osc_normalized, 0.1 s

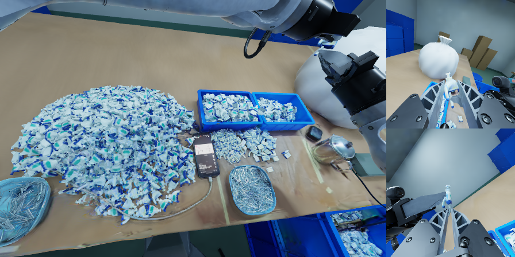R 402 -386 332, 99 10 0, 8 -73 -68, 4. L 419 -390 356, 5 -96 -26, -94 -13 30, 25. Camera 152 -21 470, 47 -20 -86, -15 -98 15

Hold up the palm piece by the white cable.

[-0.002, 0.001, -0.002, 0.000, 0.000, 0.000, 1.00, 0.002, -0.001, 0.005, 0.000, 0.000, 0.000, 1.00]
